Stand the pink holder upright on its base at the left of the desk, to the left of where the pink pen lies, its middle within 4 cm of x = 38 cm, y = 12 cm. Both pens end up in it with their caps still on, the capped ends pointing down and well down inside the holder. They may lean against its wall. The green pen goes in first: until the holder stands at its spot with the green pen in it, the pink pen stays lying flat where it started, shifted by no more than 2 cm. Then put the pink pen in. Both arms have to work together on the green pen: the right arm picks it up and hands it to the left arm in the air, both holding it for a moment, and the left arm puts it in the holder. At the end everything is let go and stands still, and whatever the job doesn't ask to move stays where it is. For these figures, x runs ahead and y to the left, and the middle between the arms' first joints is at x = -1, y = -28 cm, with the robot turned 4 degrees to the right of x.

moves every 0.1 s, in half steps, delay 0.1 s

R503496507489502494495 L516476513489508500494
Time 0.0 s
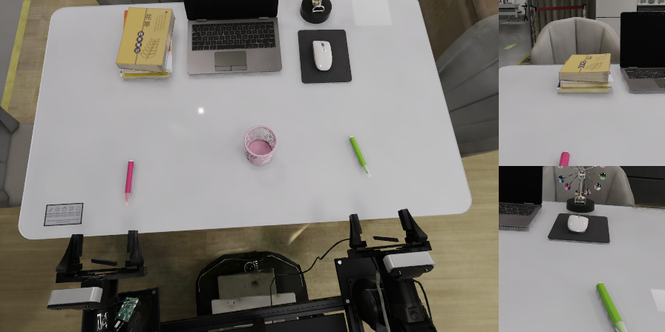C575 R572648264491514599599496510089 L429641251493500600600506507090

R504492516476502488495 L532452526478518498494
R510486537460504479487 L560420556465530498489
R514478553449504474490 L580392581461536498491
R519486572444502470485 L598402604457538499488
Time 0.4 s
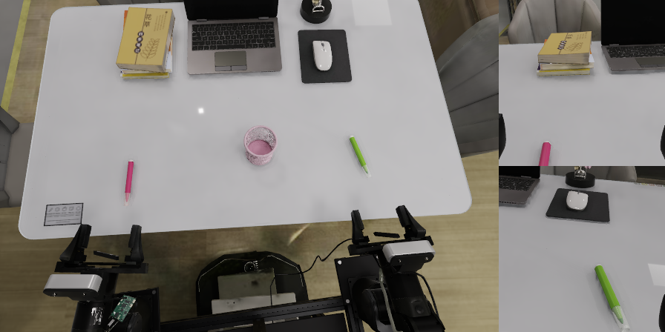C575 R572647269494537593599490510074 L438632260510523597599505489075

R522498584441500469489 L608418615457538499492
R526520595440496472485 L618448617458534503490
R528536601439494474490 L622466616462532506493
R528548594443492479488 L627488608466528507490
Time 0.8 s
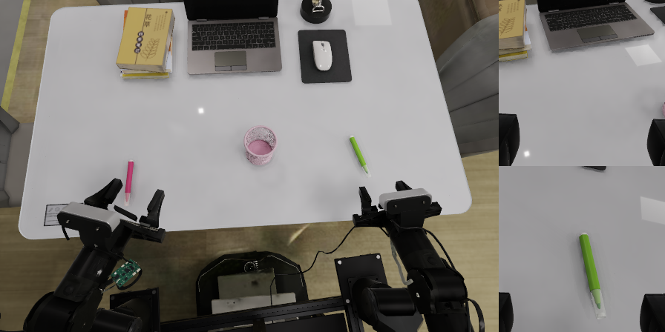C575 R576651285500567574597481518055 L456628280526549583595503469061

R526554584449494485492 L632500599468528506493
R524548562462494489493 L638514586471526507491
R520536541473494491500 L639522577475526507494
R514516520484496493500 L625524559479522506494
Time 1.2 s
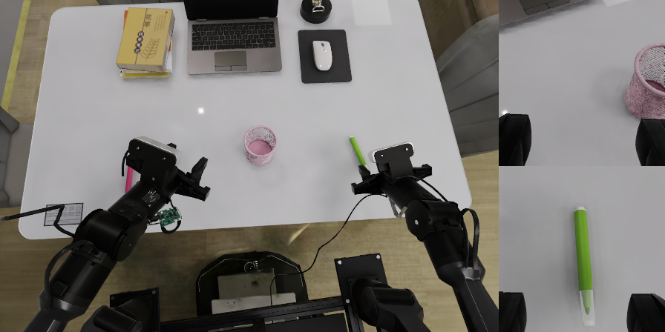C575 R579660295502582558595480524047 L478637295533567566589501454050

R508502505492498495500 L611522543482518505500
R507492497 L583504526490514502500
R507490495 L563488514496510500500
R504490494 L536468503501506497500
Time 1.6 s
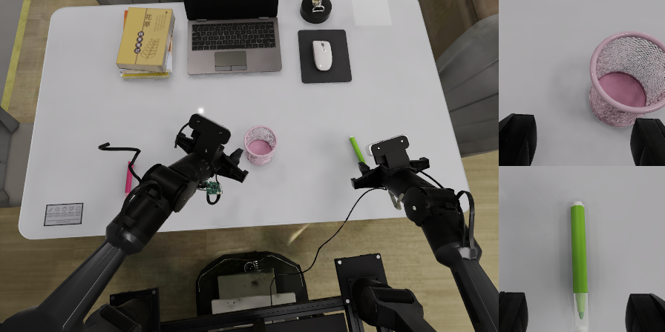C575 R579661296502583556594480526047 L491647301534575556585501448048

R504490494 L518454497506502493500
R504490494 L507444495508500493500
R504490494 L505442496508500493500
R504490494 L504442494508500493500
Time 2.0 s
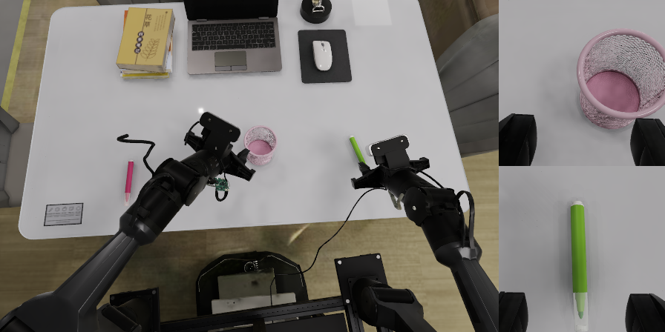C575 R579661296503583556594480526047 L492648301534576555585500447048

R503492497 L504442494508500493500
R503490497 L504444494508500493500
R503490497 L504444494508500493500
R503490497 L504442494508500493500
R503492497 L504444494508500493500
R503492497 L504444494508500493500
R503492497 L504444494508500493500
R503492497 L504442494508500493500
R503492497 L504444494508500493500
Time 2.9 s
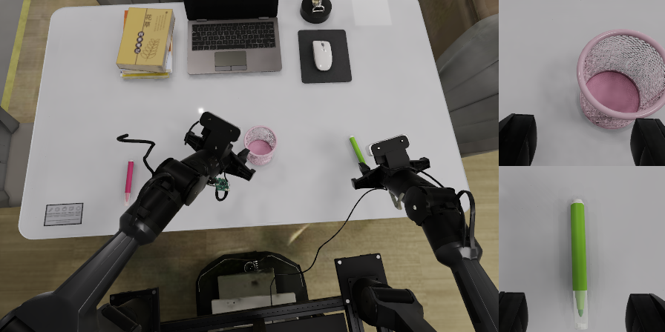C575 R579661296503583555594480526047 L492648301534576555585500447048

R503492497 L504448494508500493500
R502492499 L504450494508500493500
R502494499 L502452495508500493500
R502494499 L502450495508500493500
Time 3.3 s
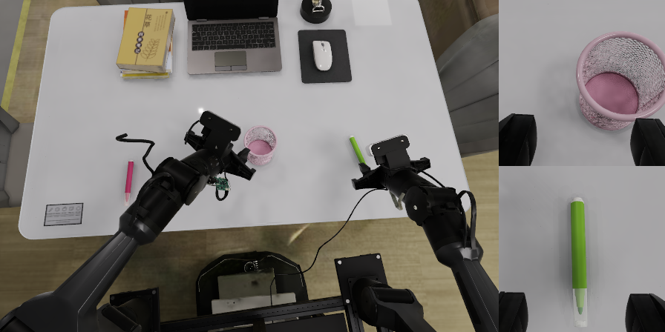C575 R579661295503583555594479526047 L493647301534576555585500447048

R502494499 L502450495508500493500
R502494499 L502450495508500493500
R502496499 L502450495508500493500
R502496499 L502450495508500493500
R502496499 L502460495507500495500
R502496499 L503476497
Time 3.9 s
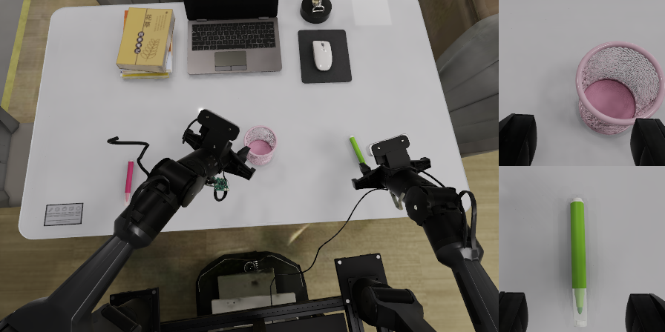C575 R579661295503583555594479526047 L493642301536574557585500447048

R502496499 L503492497
R502496499
hold
hold
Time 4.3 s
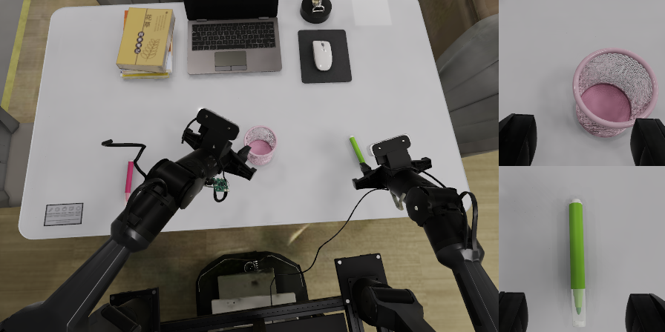C575 R580660295503583556594479526047 L493641301536574557585499447048

hold
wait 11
R501516508488500502500 L508514514494500502500
R502534516477500502500 L516528530490500506500
R503560529459500505500 L526554550479500512495
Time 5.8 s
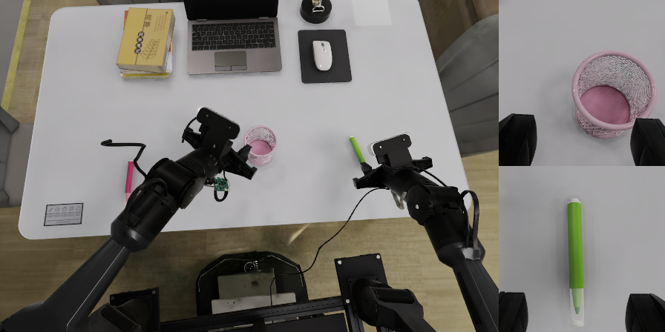C575 R580661297503585552594480527047 L494641302536574557585499447048

R504580533446500506500 L529578564470500518495
R504588533441500508500 L524588557472500517500
R502590527440500506500 L519586544478500515500
R500582517449500507500 L509574529487498509500
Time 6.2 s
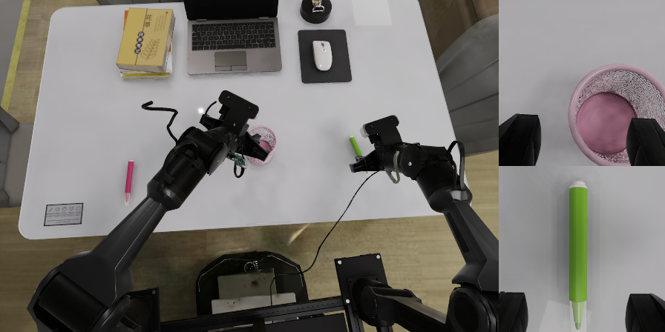C575 R582676305501597523595492531047 L501654312529584546585499447043

R498574507457500506500 L503564518491498505500
R498562494467500504500 L498556511
R495552487475500503500 L500550511
R495538481482500503495 L497544510
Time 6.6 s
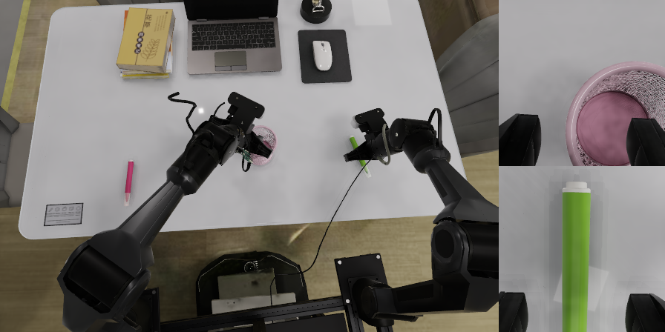C575 R582685307500600510595497531047 L502662314528585544585499447043

R495526481486500503495 L496542506
R495512481490500502500 L494528502
R495506482492498501500 L494516500
R495506481492498501500 L494508500
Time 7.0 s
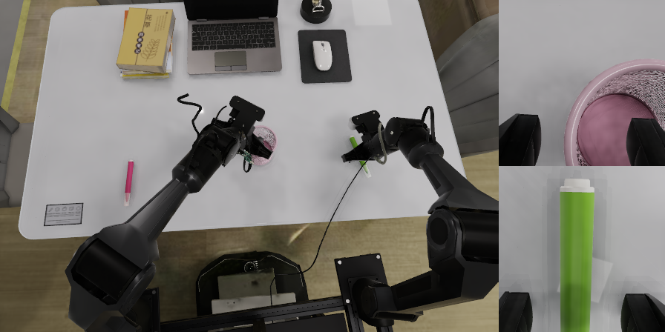C575 R582688307500600507595498531042 L502666315528586544585499447043

R493506481491500504500 L494506500
R493506481491500504500 L494506500
R495506481490498502500 L494506500
R494506479490498502500 L494506500
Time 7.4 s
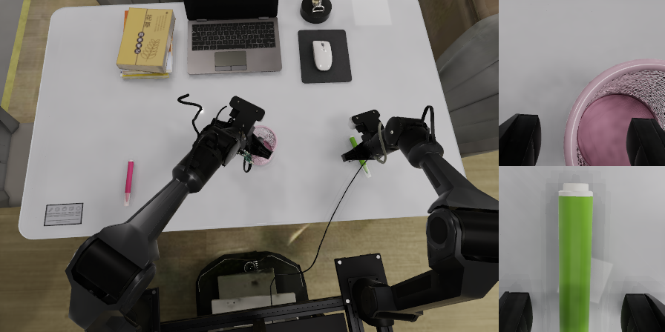C575 R582688308499600508595498531042 L502667315528586544585499447043

R495506476490498502500 L494506500
R495506476490498502500 L494506500
R495506476490498502500 L494504500
R493506477490498502500 L494502500
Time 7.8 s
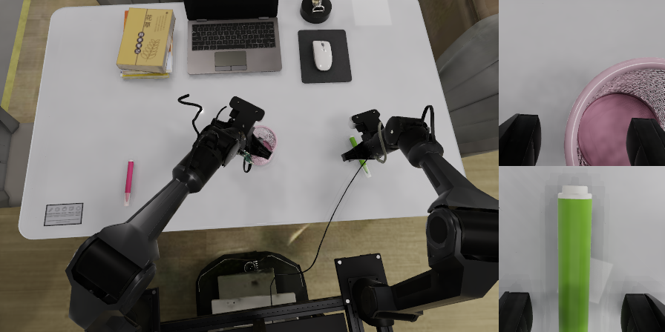C575 R582688308499600508595498531042 L501667315528586544585499448043

R493506477490498502500 L496500500
R495506476490500502500
R493506477490500502500
R493506477490500502500
R493506477490500502500
R493510477490500502500 L500498500500500500460
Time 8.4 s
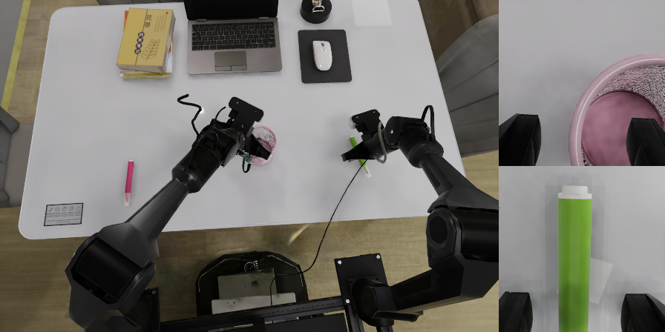C575 R582688308499600508595498531042 L501667315527586543585499448043

R493514477490500502500 L500498500500500500460
R494512479492498501460 L499476496500500500471
R493512477492498501460 L495452493500500500491
R496490478496500501472 L479416484500498500492
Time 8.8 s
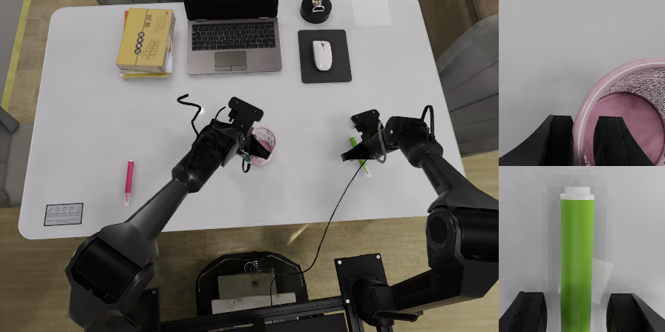C575 R581688308499600508595498531012 L501667314527586543585499448009

R497468482501500502489 L466384479502494499492
R487434483508496503489 L418400471502480499492
R476402488514490503489 L379432465502468499492
R439406485512476510490 L348472460498458501492
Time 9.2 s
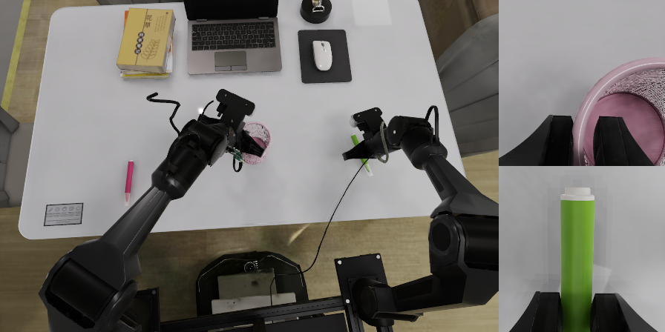C575 R581681308499599513595497532012 L491652311524586546589499455009

R402422484510464515490 L337492460498456501492
R374440480508454521490 L338498464499454498492
R365446477509450522490 L339498466501454497492
R364448469509448524490 L341500465502454499492
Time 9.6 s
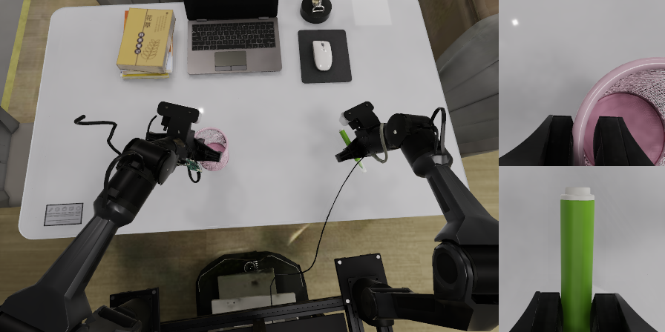C575 R562670307485597517584503554012 L459651302510586549598499482009

R366448464509448524490 L341504465500456500492
R368446457509446524490 L341506465500456500492
R367446450507446525490 L341508465500456500492
R371444443508446527490 L341510465498456501492
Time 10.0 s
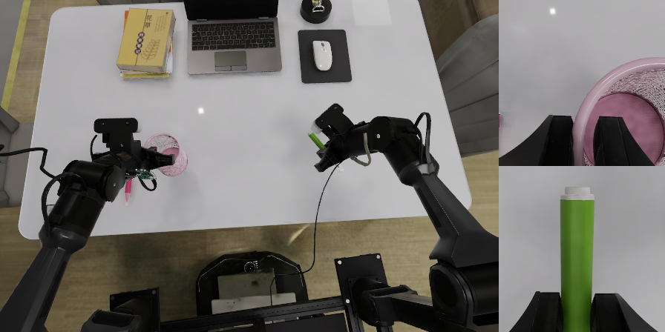C575 R542663302470594516565508576012 L432650296496586551600500509009

R371442438509448529490 L343512464497458499492
R375438432510448531490 L344512463497458499492
R378436427510448531490 L344514463497458499492
R392438426509452529490 L344514463497458497492
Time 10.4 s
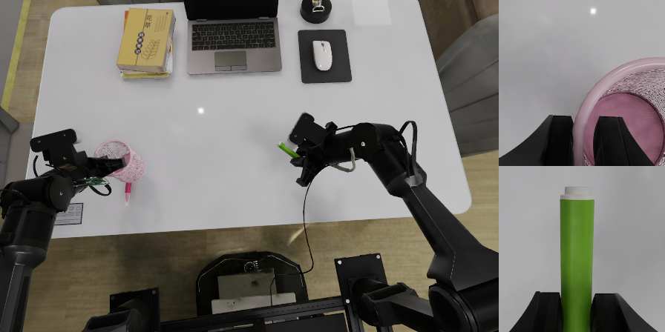C575 R526657295456589513544509590012 L408650290484586549595501530009

R404442430508458527490 L343516464497458497492
R426452441504468522490 L350524468497460497492
R443460451501474519490 L357534474497460497492
R463470465499484515490 L398560486498472494492
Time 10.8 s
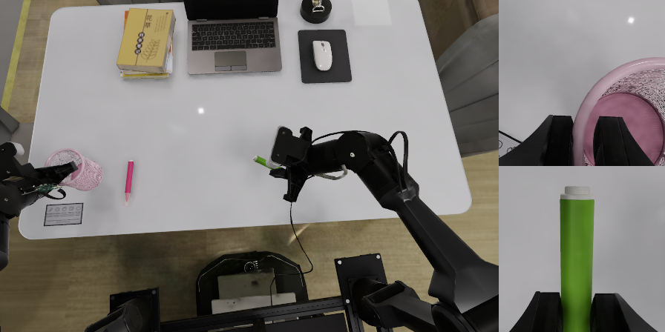C575 R514651288446584508526507596012 L383652282472586543586501552009

R475476473498490511490 L436584495498482494492
R481480477497494510490 L471588503499492496492
R483482479495496508490 L491586504498496494492
R486482480495496508490 L498564505
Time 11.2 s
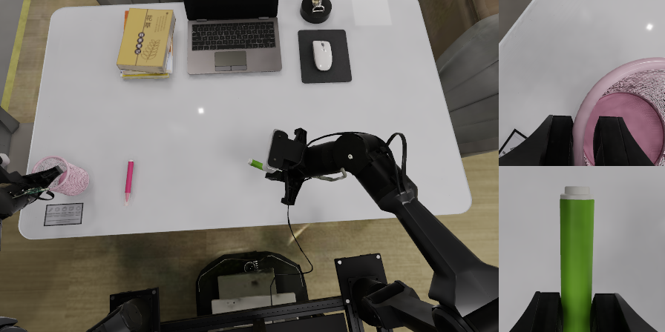C575 R513650287445583507523506597012 L375663281470586541581501558009

R486482480495496508490 L498548505
R487482482495498508490 L500532504
R485482482495498508490 L501524504
R485482482495498508490 L501522504
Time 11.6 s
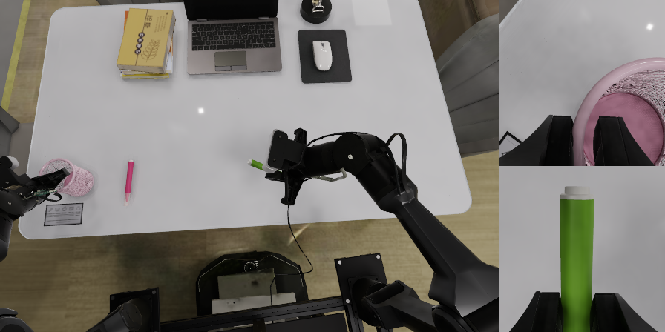C575 R513650287445583507523506597012 L375666281470586542581501558009

R485482482495498508490 L501520502
R487482482495498508490 L503520501
R487482482495498508490 L503520501
R487486483497498508490 L503520501
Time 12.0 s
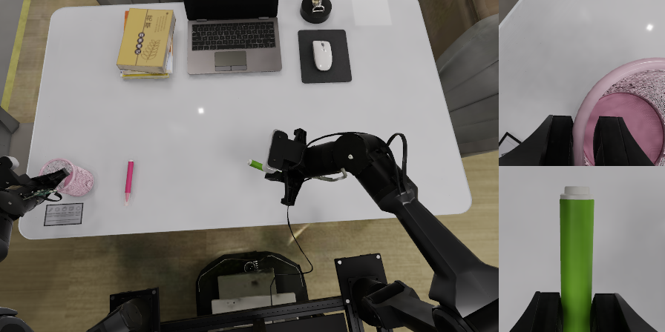C575 R513650286444583507522507597012 L375666281470586542581500558009

R488488485497498508490 L501518502
R489490487496498506490 L501518504
R491490487496498506490 L501518504
R491492487498498505490 L501518502
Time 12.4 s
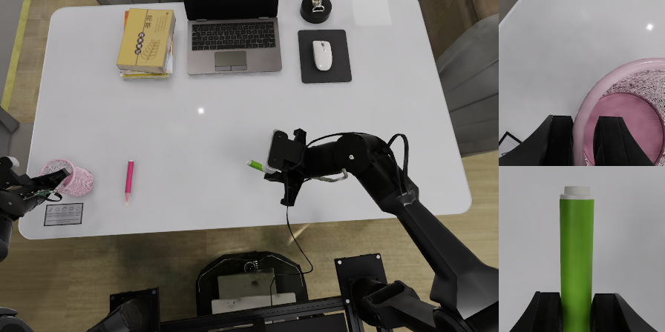C575 R512649286444582507522507597012 L375666281470586542581501558009

R491492487498498505490 L501518504
R491492487498498505490 L501518504
R492492486495496504490 L501518504
R492494486495498504490 L501518504
R493494488496498506490 L501518504
R491492488498498505490 L501514502
R491494488498498505490 L503510501
R493494488495498504490 L502510499
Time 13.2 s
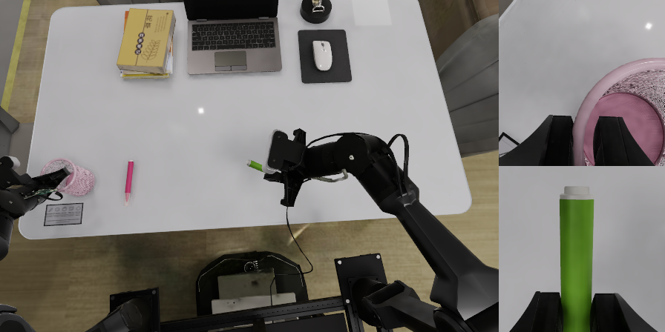C575 R512649286443582507522507597012 L375667282471586542581499559009

R492494486495498504490 L502510499
R493494488495498504490 L502508499
R491494488498498505490 L501510497
R491494488498498505490 L502510499
R493494488495498504490 L501510497
R492494486495498504490 L503510497
R493494488495498504490 L503508497
R491494488498498505490 L501508497
R491494488498498505490 L501510497
R493494488497498503490 L503510497
R492494486495498504490 L503510497
R493494488495498504490 L503510497
R493494488495498504490 L503508497
R493494488496498506490 L503510497
R491494488498498505490 L501508497
R493494488 L501508497
R493494488495498504490 L503508497
R493494488495498504490 L501508497
R493494488495498504490 L501508497
R494494490 L503508497
R493494488 L501508497
R493494488 L501508497
R494494490 L501508497
R494494490 L501508497
R493494488 L503508497
R494494490 L503508497
R494494490 L503508497
R494494490 L503508497
R492494490 L503508497
R493494488 L503508497
R494494490 L503508497
R493494492 L503508497
R495494491 L503508497
R495494491 L503508497
R493494492 L503508497
R493494492 L501506497
R493494492 L501506497
R493494492 L501506497
R493494492 L501506497
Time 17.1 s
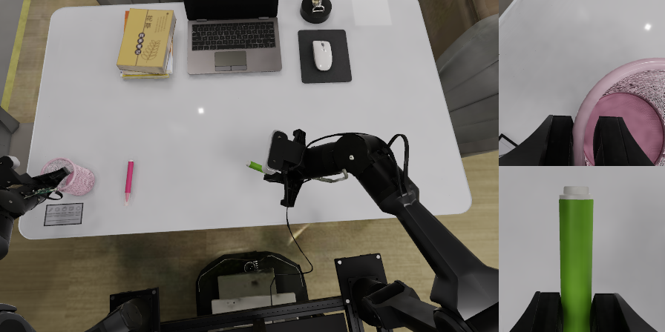C575 R512649286443582506522508597012 L375667282471586542581499559009

R495494493 L501506497
R496496495 L501506497
R499498496 L501506497
L501506497
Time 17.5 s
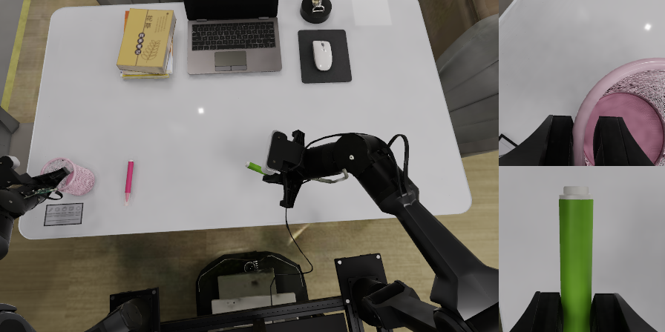C575 R511648285442581505522509597012 L375667282471586542581499559009

L501506497
L501506497498502501526
L501506497498502501526
L501502497498500501518
L499484503
L498478505506500504500
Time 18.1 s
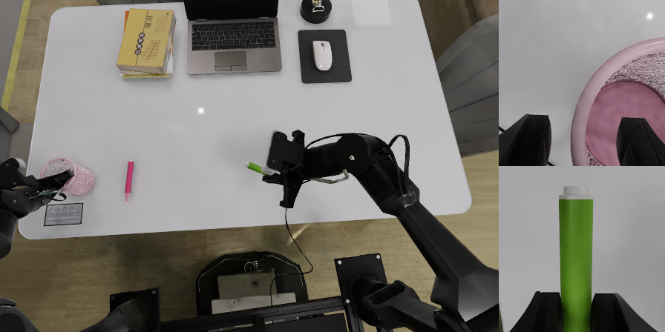C575 R511648285442581505522509597012 L376671281472588539581499559033

L496478506506500504500
L496478506506500504500
R473488502500496511490 L501452502506500504500
R444476504498492522490 L503426497506500504500
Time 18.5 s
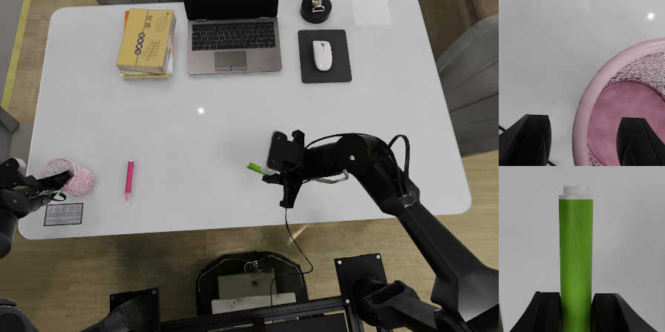C575 R511648285441581505521509597012 L376671280472588538581500559033

R405454509497490537490 L523390500509504501500
R378442512497488548490 L540362504513508499500
R379438514496488551490 L585378525517518489500
R390438514497490548490 L627404546523528481500
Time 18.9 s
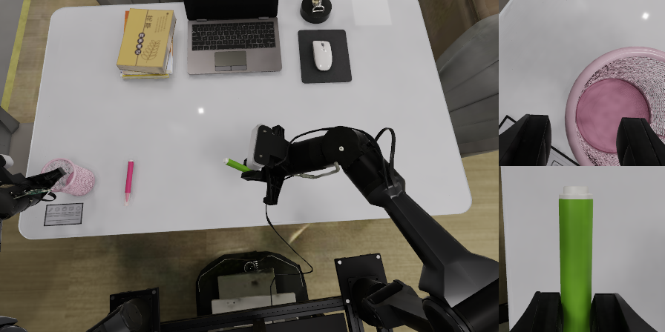C575 R492639285422563497509516598012 L383656282478588543584495554033

R418448514497496537490 L658426553529536474505
R440456512498498529490 L668428551530538471505
R465470509500500517490 L670426540531540469505
R481478507500500511490 L672424530530542467500
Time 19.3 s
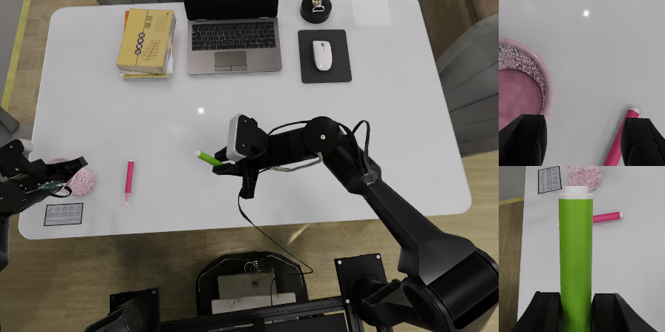C575 R483634287415552495506518598012 L408648290502583556591476534039

R491486505500502506490 L674420517530542467500
R494488507 L675414510531542464500
R496488506 L675408497531544464500
R495488504 L673404487531544463500
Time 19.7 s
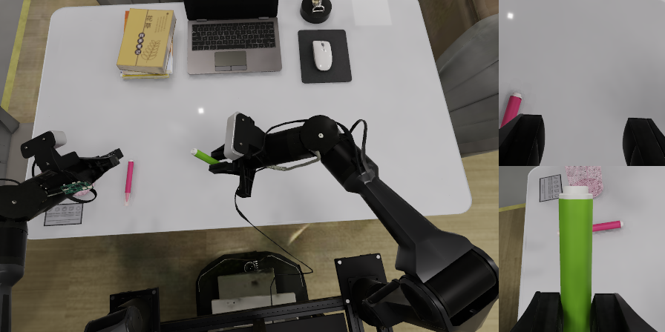C575 R482634287415552496506518598012 L434638292528572563590458508040

R495488504 L672398473532546460506
R495488504 L670394463531546458506
R495488504 L650396455529542459500
R495488504 L634400453526538462500
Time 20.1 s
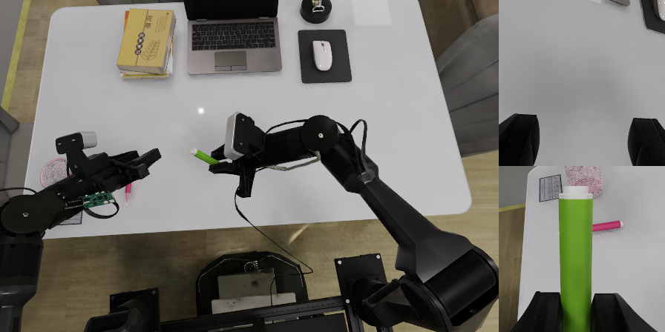C575 R482634287414551496506518598012 L457626288553556563581444482045

R495490504 L601416457520530469500
R497492503 L579428461515526473500
R499496503 L553446471511518479500
L536458477506512483500
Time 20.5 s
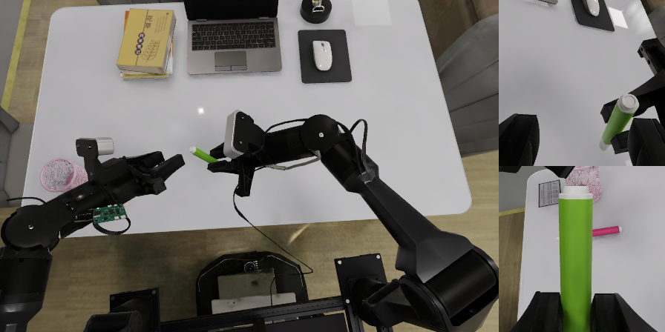C575 R482633287414550496506517598012 L466620285563548561574440471045

L528464483505508485500
L524466484503508486500
L524466484503508486500
L523466482503506486500
L522466485503506486500
L522466485503506486500
L522466485503506486500
L522468485503506486500
L522468485503506486500
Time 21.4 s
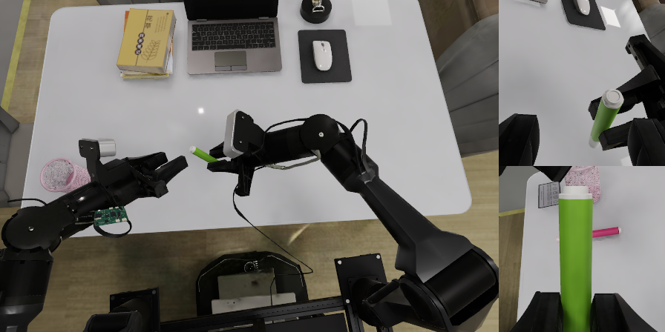C575 R482633287414550496506517598012 L467619284564547561573439469045

L518472487504506488500
L517476489503506490500
L515478490503506490500
L515478490503506490500
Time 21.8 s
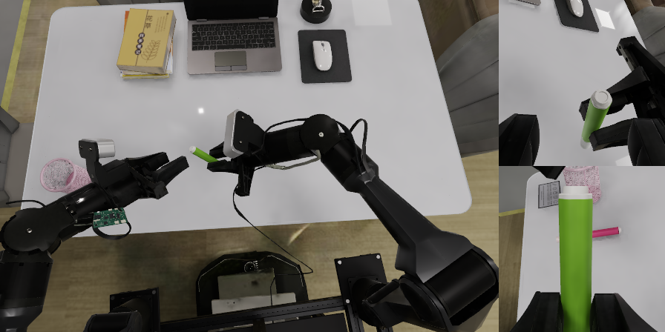C575 R482633287414550496506517598012 L467618284565546560572438469045

L515478490503504490500
L513480491501504491500
L513480491502504493500
L513480491501504491500
L513480491503504492500
L513480491503504492500
L513480491502504493500
L512480493502504493500
L512480493503504492500
L512480493503504492500
L512480493503504492500
L525486503504504494500
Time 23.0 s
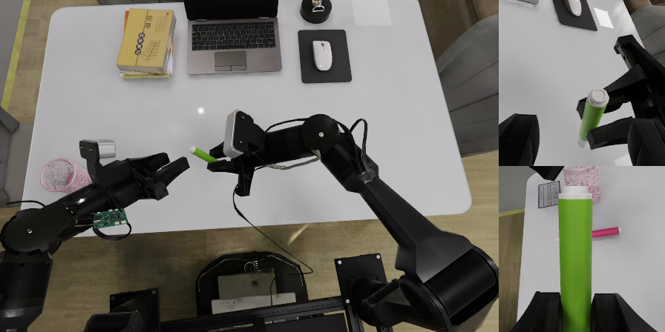C575 R482633287414550496506517598012 L467618284566546560572438468045

L538492515506502498500
L548500531
L551508543504498500500
L542506537
